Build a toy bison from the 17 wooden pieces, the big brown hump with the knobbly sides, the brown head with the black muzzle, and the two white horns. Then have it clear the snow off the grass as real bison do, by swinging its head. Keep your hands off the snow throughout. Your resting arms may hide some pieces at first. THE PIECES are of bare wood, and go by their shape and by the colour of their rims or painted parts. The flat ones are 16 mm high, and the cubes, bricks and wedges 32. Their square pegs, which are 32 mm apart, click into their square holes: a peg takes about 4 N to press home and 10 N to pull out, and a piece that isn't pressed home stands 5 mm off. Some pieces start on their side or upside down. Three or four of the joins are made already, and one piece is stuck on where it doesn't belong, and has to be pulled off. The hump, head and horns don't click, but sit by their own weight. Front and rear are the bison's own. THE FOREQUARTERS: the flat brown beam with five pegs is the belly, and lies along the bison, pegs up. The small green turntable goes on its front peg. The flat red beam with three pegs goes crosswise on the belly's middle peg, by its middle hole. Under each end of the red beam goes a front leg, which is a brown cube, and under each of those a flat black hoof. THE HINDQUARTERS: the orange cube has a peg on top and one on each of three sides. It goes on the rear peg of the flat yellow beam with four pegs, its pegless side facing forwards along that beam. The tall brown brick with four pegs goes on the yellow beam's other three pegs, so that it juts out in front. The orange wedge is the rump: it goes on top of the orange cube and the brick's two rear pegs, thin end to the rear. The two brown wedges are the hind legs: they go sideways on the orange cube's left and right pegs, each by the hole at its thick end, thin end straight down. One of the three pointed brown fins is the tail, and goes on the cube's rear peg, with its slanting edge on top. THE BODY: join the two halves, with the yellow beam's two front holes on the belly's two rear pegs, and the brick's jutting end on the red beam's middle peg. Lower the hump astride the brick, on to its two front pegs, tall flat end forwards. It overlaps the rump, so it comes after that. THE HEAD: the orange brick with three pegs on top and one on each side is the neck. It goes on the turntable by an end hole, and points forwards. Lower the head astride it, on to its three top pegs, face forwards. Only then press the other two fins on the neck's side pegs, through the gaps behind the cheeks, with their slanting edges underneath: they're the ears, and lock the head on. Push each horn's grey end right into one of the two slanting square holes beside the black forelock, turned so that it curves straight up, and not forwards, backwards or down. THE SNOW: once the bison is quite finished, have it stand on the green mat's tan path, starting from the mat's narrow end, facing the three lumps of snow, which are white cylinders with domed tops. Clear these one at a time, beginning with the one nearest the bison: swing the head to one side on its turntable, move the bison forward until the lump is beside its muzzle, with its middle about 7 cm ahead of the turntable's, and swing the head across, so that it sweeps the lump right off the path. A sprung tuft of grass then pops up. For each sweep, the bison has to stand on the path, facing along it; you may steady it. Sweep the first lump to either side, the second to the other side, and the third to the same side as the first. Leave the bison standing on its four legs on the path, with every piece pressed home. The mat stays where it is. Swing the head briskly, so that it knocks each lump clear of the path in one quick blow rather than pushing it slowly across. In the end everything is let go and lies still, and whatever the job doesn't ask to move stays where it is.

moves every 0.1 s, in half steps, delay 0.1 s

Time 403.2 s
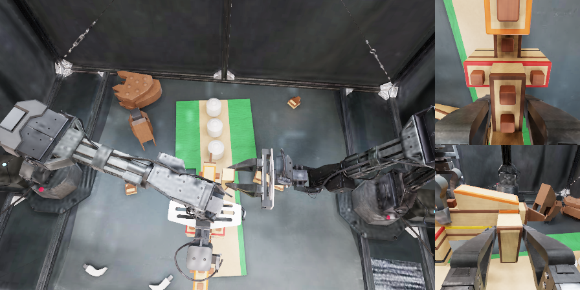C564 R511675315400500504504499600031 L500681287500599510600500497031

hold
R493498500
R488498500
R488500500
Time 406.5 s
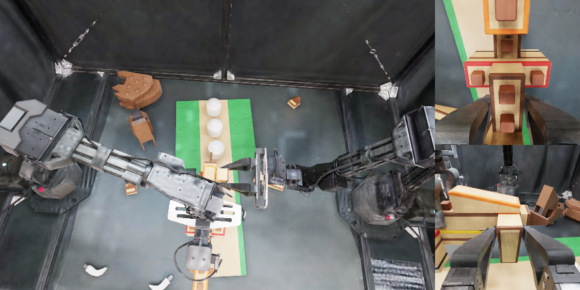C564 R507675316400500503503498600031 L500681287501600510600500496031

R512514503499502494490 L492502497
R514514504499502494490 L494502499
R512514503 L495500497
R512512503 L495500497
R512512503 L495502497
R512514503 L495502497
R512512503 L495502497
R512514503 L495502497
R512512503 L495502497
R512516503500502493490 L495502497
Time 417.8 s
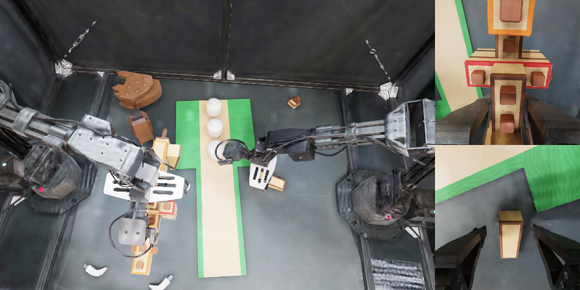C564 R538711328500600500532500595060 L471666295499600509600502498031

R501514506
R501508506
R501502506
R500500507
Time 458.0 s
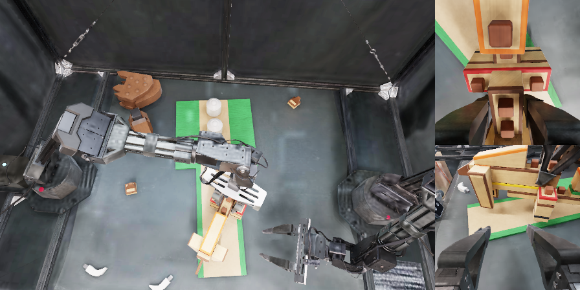C564 R535694278405527519520501598049 L510693300486598483410495543031

R492504524498510499500 L499500483494504499490
R492506524497510498500 L499498487494504501490
R492504524498510499500 L501496484496504500490
R492504524498510499500 L499498478496502500490
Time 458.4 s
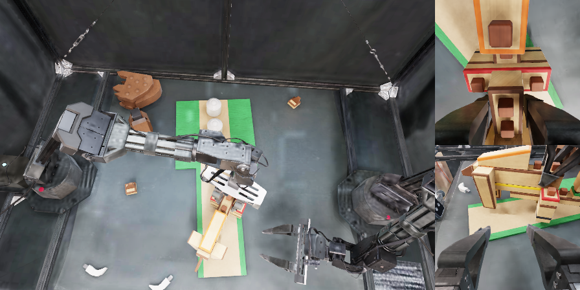C564 R535694278405526519520501598049 L510694301486597483410495543031

R492504524497510501500 L501496472494504499490
R492504524497510501500 L500496469494504499490
R491504525498510499500 L502494471494504499490
R492504524497510498500 L502496471494502499490
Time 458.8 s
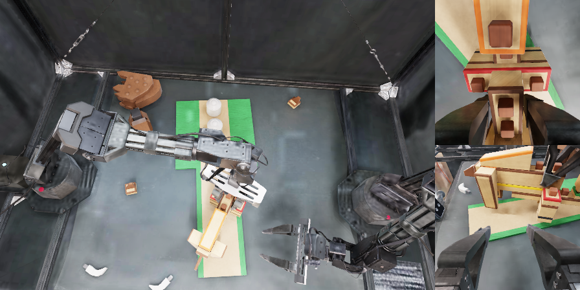C564 R535694278405526519520501598049 L510694302486597483410495544031

R492504524497510498500 L502496471494502499490
R492504524497510501500 L502496471494502499490
R492502524497510501500 L502498471494502499490
R492504524498510499500 L502494471494502499490
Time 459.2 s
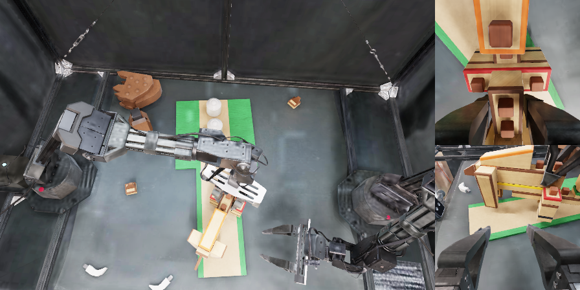C564 R535694278405526519520501598049 L510694302486597483410495544031

R492504524498510499500 L502496471494502499490
R492504524498510499500 L502494471495502497490
R492504524497510498500 L502498471494502499490
R492504524497510498500 L499496471494502499490
R492504524497510501500 L499494471494502499490
R493502526497510501500 L499496471494502499490
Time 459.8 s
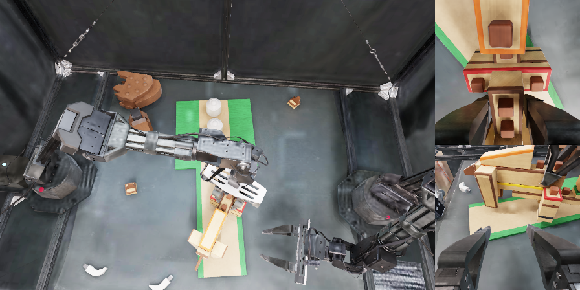C564 R535695277405527518519501598049 L510694302486597482410495544031

R491502525497510501500 L499496471496502500490
R492504524497510498500 L499496471496502500490
R493506526497512498500 L499494471494504499490
R493504526497512498500 L499494471494504499490
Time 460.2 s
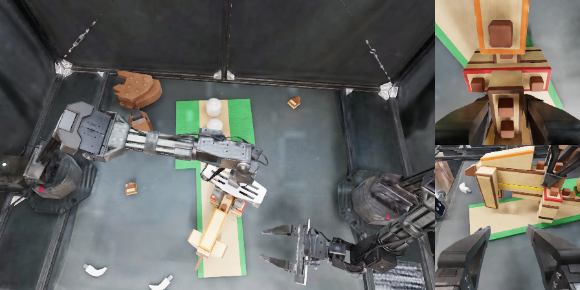C564 R535694277405526518519501598049 L510694302486597482410495544031

R493502526497510501500 L499496471494502499490
R492502524497510501500 L499496471494502499490
R492502524497510501500 L499496471
R493504526498510499500 L499496471
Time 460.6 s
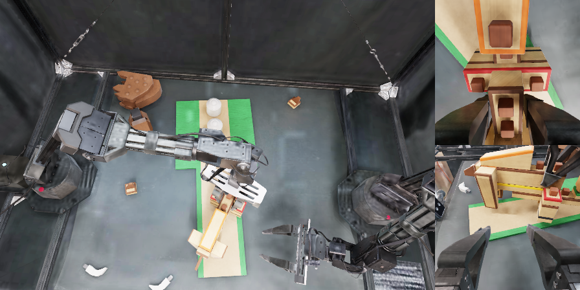C564 R535694278405526519520501598049 L510694302486597482410495544031

R493504526498512499500 L499496471
R492504524498510499500 L497500463494504499490
R491504525497510501500 L497504456494504499490
R492504524497510501500 L495506447494504499490
R492504524498510499500 L492508441494506499490
R493506526497510498500 L491508435492506497490
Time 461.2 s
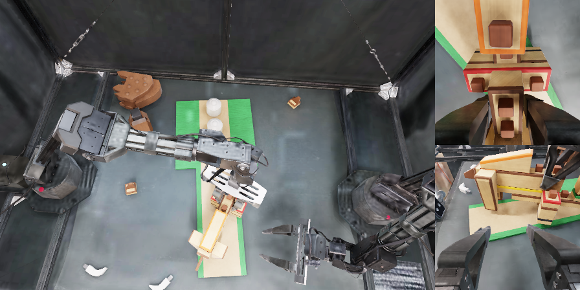C564 R534694278405526519520501598049 L510695301487598482410496544031

R494506525497510498500 L490508433491506499490
R494504525498510499500 L492504434492506497490
R493504526498512499500 L492504438494504499490
R493504526498510499500 L490502444494504499490
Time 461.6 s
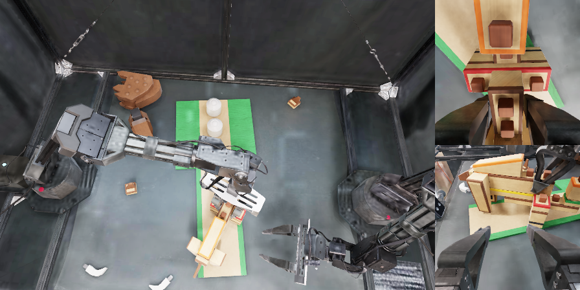C564 R535694277405526518519501598049 L510697297487597481411497545031

R491504525497510501500 L490504451493504500490
R492504524497510501500 L493506455493504500490
R493504526498512499500 L495508459494504499490
R493506526498510499500 L495512459494504499490
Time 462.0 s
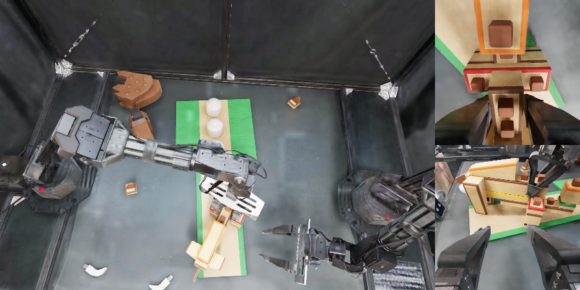C564 R534694278405526519520501598049 L509699295487597481411497545031

R492506524497510498500 L493512462
R492504524498510499500 L491510461494504501490
R492504524498510499500 L493510462
R492504524498510499500 L493508462496504502490
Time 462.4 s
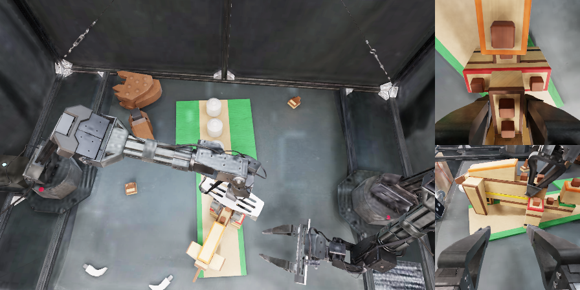C564 R535694278405526519520501598049 L510699295488597480411498545031

R493504526498510499500 L493508462
R492504524498510499500 L491508461494504501490
R492504524498510499500 L493508462494504501490
R493504526498510499500 L491508461496504502490
R492504524498510499500 L493508462
R492504524498510499500 L493510462496504502490
R492504524498510499500 L493508462494504501490
R493504526498510499500 L493508462494504501490
R493504526498510499500 L491508461494504501490
R493504522498510499500 L493508462
R493504522498510499500 L493508462
R494502517497508501500 L493510462
R494504517498508499500 L493508462
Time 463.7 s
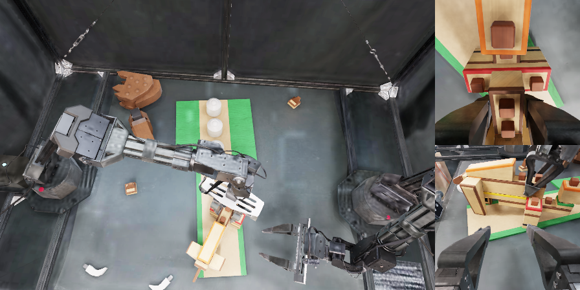C564 R535694278406527520521502598049 L510699295488597480411498545031

R494502517497508501500 L493508462
R494504517498506499500 L493508462
R494502517498506499500 L493510462
R494504517498508499500 L493508462
R494502517498508499500 L491510461496504502490
R494502517498508499500 L492508464
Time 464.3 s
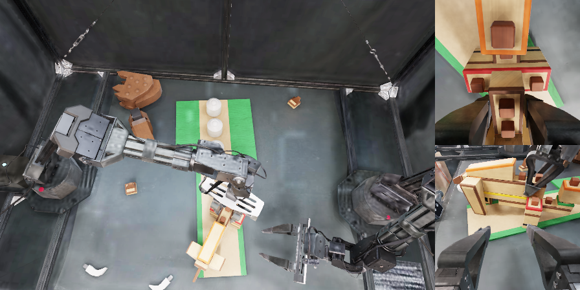C564 R535695278406527520521502598049 L510699295488597480411498545031

R494502517497508501500 L493510462496504502490
R494502517497506501500 L493510462494504501490
R494502517497506501500 L493508462494504501490
R494502517498508499500 L491508461496504502490
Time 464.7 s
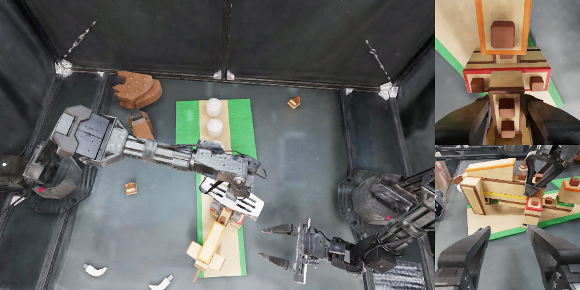C564 R534694278406527519521502598049 L510699295488597480411498545031

R493502519498508499500 L493508462496504502490
R494502517498508499500 L493508462494504501490
R494502517497508501500 L491512461494504501490
R494502517497508501500 L493520462
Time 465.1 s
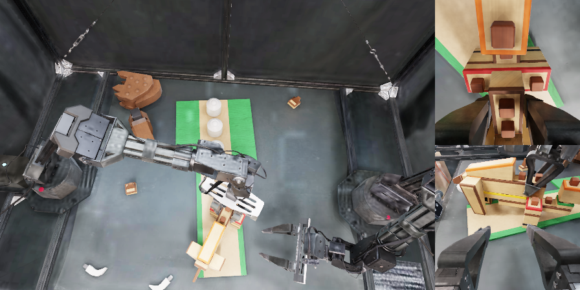C564 R535695278406527520521502598049 L510699295488597480411498545031

R494502517497508501500 L493518462496504502490
R494502517497506501500 L494516461496504502490
R494502517497506501500 L493516462496504502490
R494502517498508499500 L493518462496504502490
R494504520498508499500 L493518462496504502490
R494504520498508499500 L493518462494504501490
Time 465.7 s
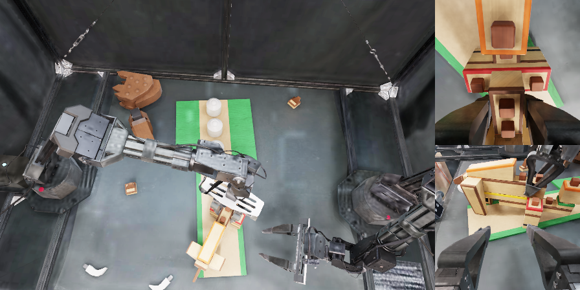C564 R534694278406527519521502598049 L510699295488597480411498545031

R494502517498508499500 L493516462494504501490
R494502517498508499500 L492518460496504502490
R494502517498508499500 L494516461496504502490
R494502517497506501500 L493516462496504502490
R492502516497506501500 L493518462494504501490
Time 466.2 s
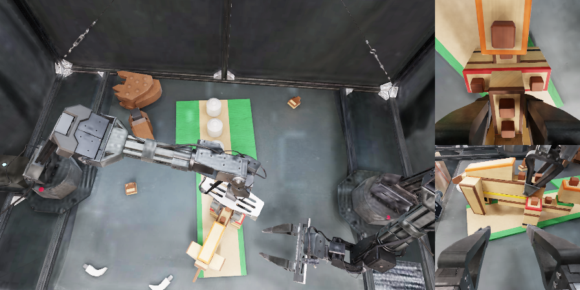C564 R535695278406527520521502598049 L510699295489597480411499545031

R494502517498506499500 L493518462496504502490
R494504520498508499500 L493516462496504502490
R496502518497508501500 L500500500500500500490
R496502518497508501500 L500500500
R494502520497508501500 L499500494
R494504520498508499500 L499500494
R496504518498508499500 L500500493
R496504518498508499500 L500502496
R494504517498508499500 L498500499
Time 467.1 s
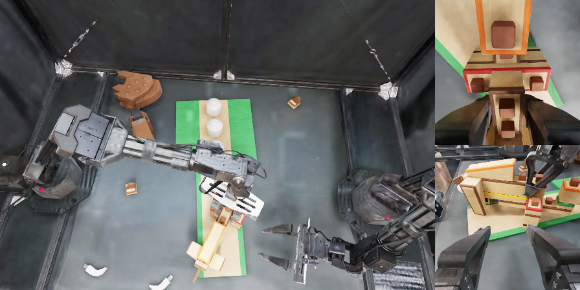C564 R534694278406526520521502598049 L510699295489597480411499545031

R494504517498506499500 L500500500
R494504517498506499500
R494502517498508499500
R496502518498508499500
R494502517497508501500
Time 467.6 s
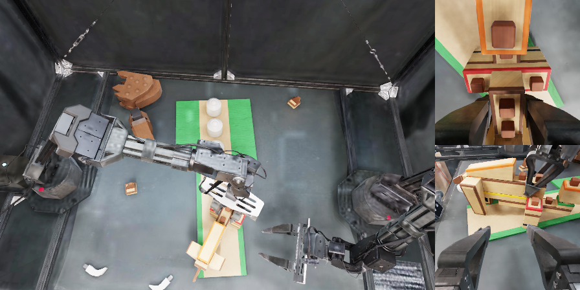C564 R534695278406527520521502598049 L510699295489597480411499545031

R494502517497506501500
R494500517499506502500
R494502517498508499500
R496504518498508499500
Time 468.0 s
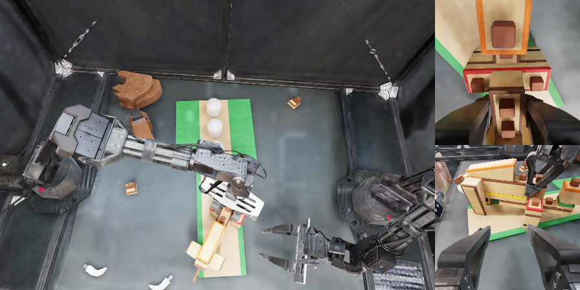C564 R534694278406526519521502598049 L510699295488597480411499545031

R496504518498508499500
R494502517498508499500
R494502517498506499500
R494504517498506499500
R494502517497508501500
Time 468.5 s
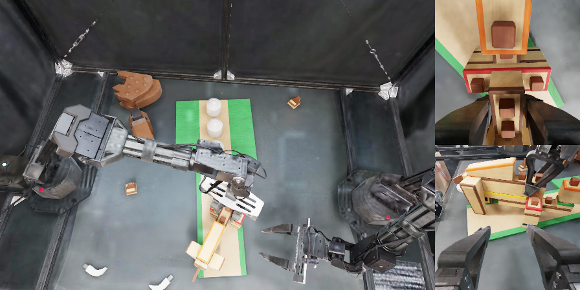C564 R534695278406527520521502598049 L510699295488597480411499545031

R494502517497508501500
R496502518498508499500
R494502517498508499500
R494502517497508501500
R495502516497506501500
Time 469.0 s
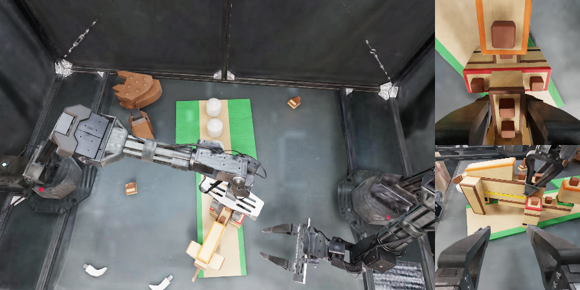C564 R534695278406527520521502598049 L510699295488597480411498545031

R493502515497506501500
R494502517498506499500
R494502517498508499500
R494502517498508499500
R494502517497508501500
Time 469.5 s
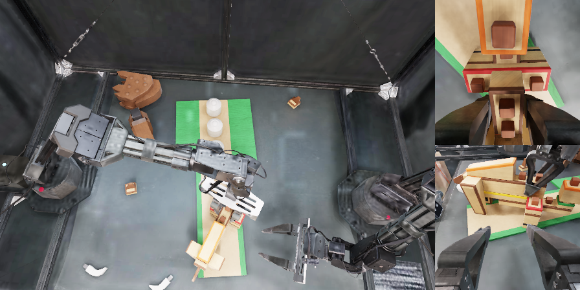C564 R534695278406527520521502598049 L510699295488597480411498545031

R494502517497506501500
R494502517498506499500
R495502516498506499500
R496502518498508499500
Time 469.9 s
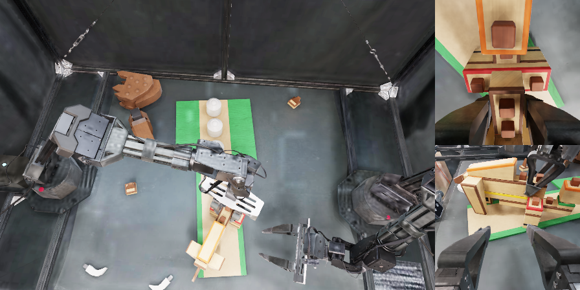C564 R534695278406527519521502598049 L510699295488597480411498545031

R494502520497508501500
R494500517497508501500
R494502517499508502500
R507482538495508504500 L498502499500500500514
R519462557491510506500 L499500497500500500507
R530450568489510507500 L498500499
R523462561490510505500 L498502496
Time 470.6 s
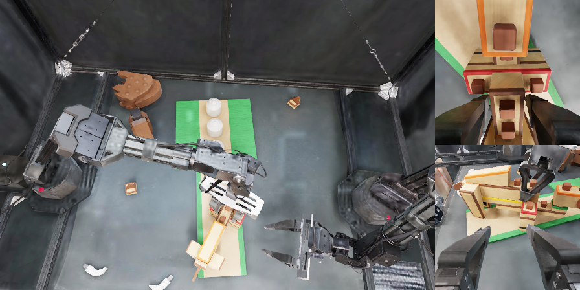C564 R536691280405525519521504598049 L510699295489597480411499545039

R514462575489516507500 L502470501
R510454593486522510500 L504442509
R503456601486528510500 L505420510
R496464597486530510500 L505414508
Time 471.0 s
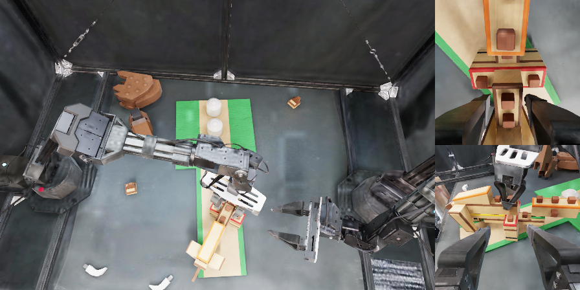C564 R539681292405520524527515595049 L511693297488597481411498545038

R497482569492522505500 L501442498
R492484570494526506500 L480456490499488502500
R485482578494530506500 L460460485501474503500
R475476588493536507500 L441450485500464500500
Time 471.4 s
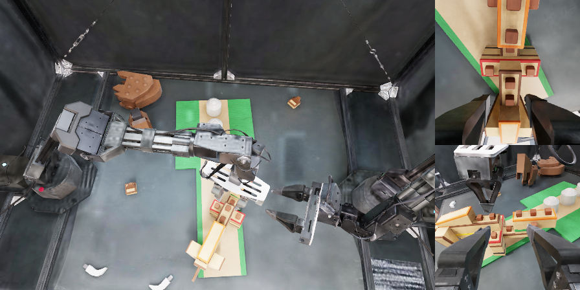C564 R538676302408517534538521590049 L510684300488597481408497539038

R469472591492538509500 L430446484499462497500
R464476588486530508500 L424452490501462498505
R460482586482520506500 L420458492500462500505
R457484584480512502500 L418464499500462500505
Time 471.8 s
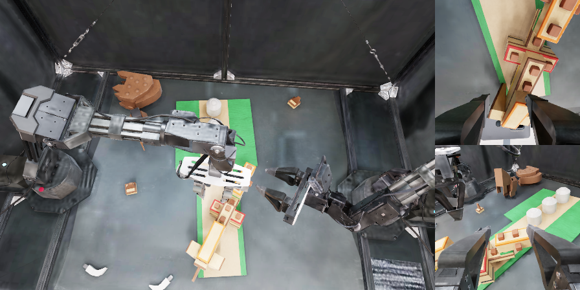C564 R534673314413515548550526582049 L501677300494598480401497517039

R454480582480506502500 L416468502500464500500
R450482580484504499500 L417474512500464500500
R449484579485502498500 L418478517500464500500
R447486578488502497500 L420482526501464503500
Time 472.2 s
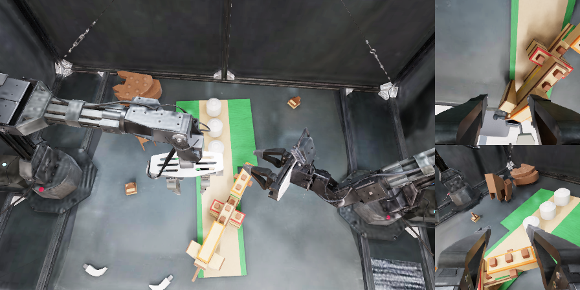C564 R525670327415521548553535577049 L486670302500598479401498488044

R446490579489502495500 L421486528501464503500
R444492578491500492500 L423490529501466503505
R444494578492500490500 L423492532501466503505
R444496578495498490500 L424494535500466504500
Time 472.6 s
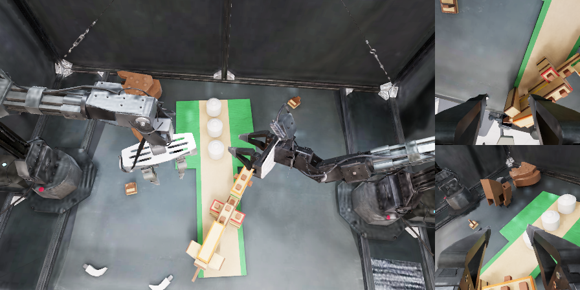C564 R516668338415527545552538576049 L473666308506598481406498465047

R441498579495498490500 L424500535500468504500
R441498579496498488500 L427502537500468504500
R440496578496496488500 L428504540501468506500
R441498579499496487500 L430506541501468506505
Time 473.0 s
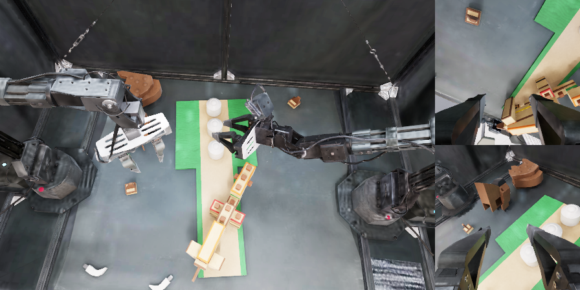C564 R505669347415534540551536578049 L461663316510598483416499445048

R441500579499496487500 L430508541500468507505
R441498579499496487500 L430512544499466506500
R441498579500496486500 L432512545499466506500
R441498579502496485500 L434514546500468507500
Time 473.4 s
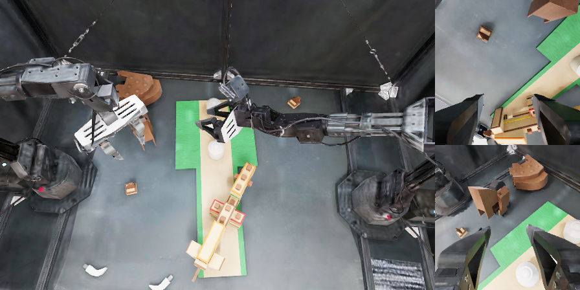C564 R493670357416542534549531581049 L450662324514598486430500429053

R440498578503496488500 L435516547499468509500
R440498578503496488500 L437518548497468508505
R441496576503496488500 L438518551497466508505
R441496576505498489500 L439520549497466508500
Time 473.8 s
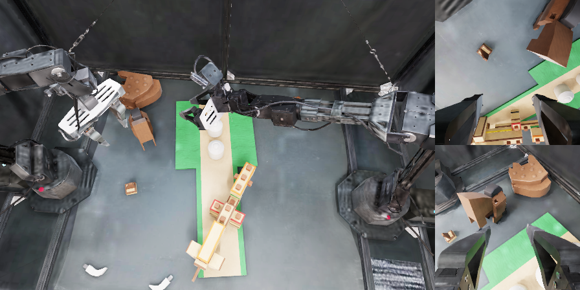C564 R481671365419550530546523586049 L439662334516598491447501415056

R441496579506498490500 L442520548497468508500
R441494576508500491500 L444522552496468507500
R441494579509500489500 L444524552496468507500
R442492574511502490500 L447524554496468507500
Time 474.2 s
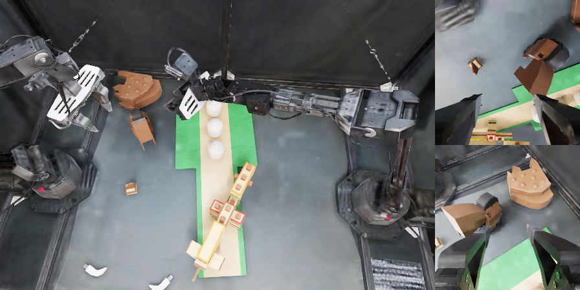C564 R469674373422556528543515589049 L429662344518598495468501405057

R442494574511502493500 L448526553494470506500
R442494574512504496500 L453528553494480506500
R442490574514504497500 L455528557494488506500
R467484557507506500500 L460532557492496505500
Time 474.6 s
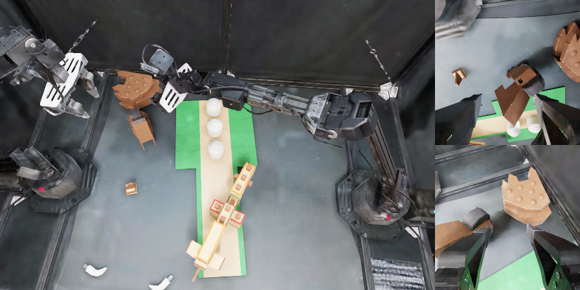C564 R458677380426559530541505591049 L421663353518598499484502401057

R491478541502506504500 L461534558492500505500
R504472531499508506500 L466534561492502502500
R506468528499506506500 L470534564492502502500
R508472529499506506500 L474534568494502501500
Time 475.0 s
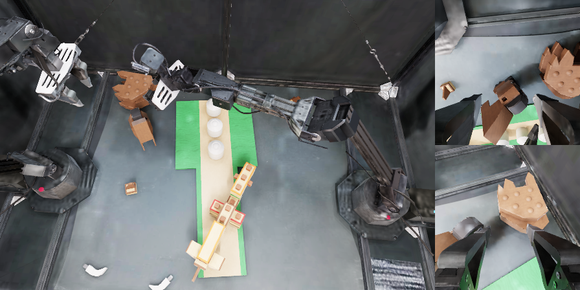C564 R453678385427560533541500591049 L412667366516599499486501401057

R507470526497506508500 L480536570
R509472527497506508500 L487540570
R509472527499506506500 L494542570
R507470526499506506500 L504548569
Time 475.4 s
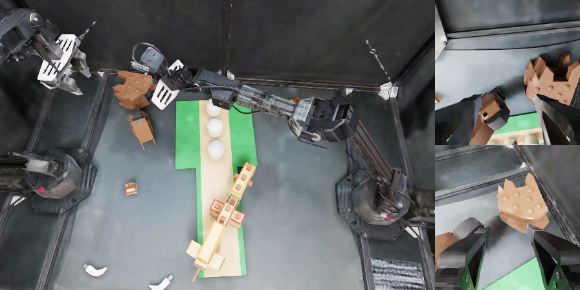C564 R453678385427560533541500591049 L407672378516599498486500401057

R509472527499506506500 L515552566
R509472527499506506500 L528554560
R509470527500506507500 L540556553
R509472527497506508500 L533540530
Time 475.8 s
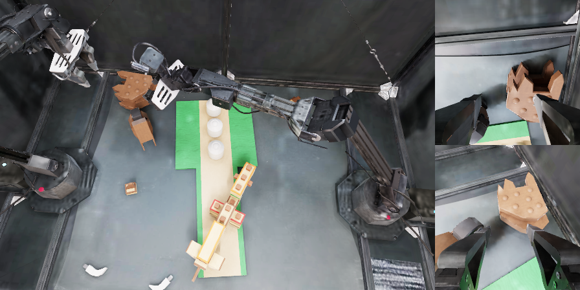C564 R453678385427560533541500591049 L408678389516599498486500401057

R509474527499506506500 L542538517
R508474524499506506500 L546536512
R509474527499506506500 L549538512
R509474527499506506500 L539530505
